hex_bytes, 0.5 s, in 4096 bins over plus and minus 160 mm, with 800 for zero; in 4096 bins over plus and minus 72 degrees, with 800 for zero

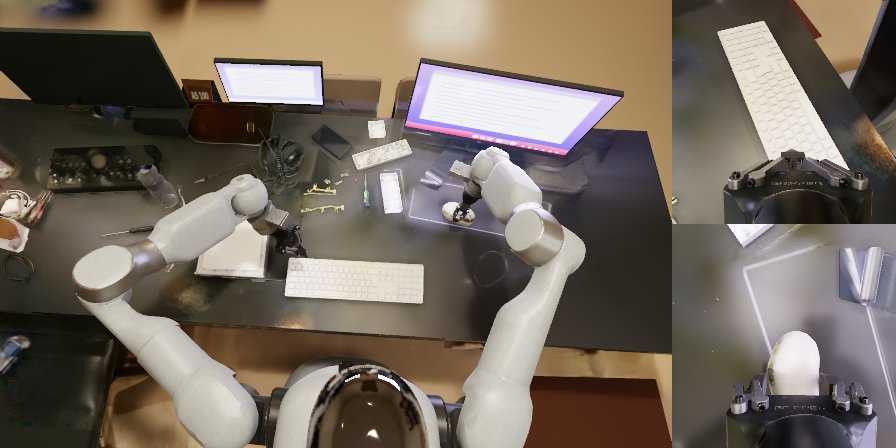R 395 1231 527, -1 100 0, 50 1 86, 62. L -94 1148 353, 44 86 -23, -46 0 -89, 0. Camera 1282, 0 93 37, 100 1 0

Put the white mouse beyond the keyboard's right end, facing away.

7BD7337C58047FF76C85F800800800800800800FFF
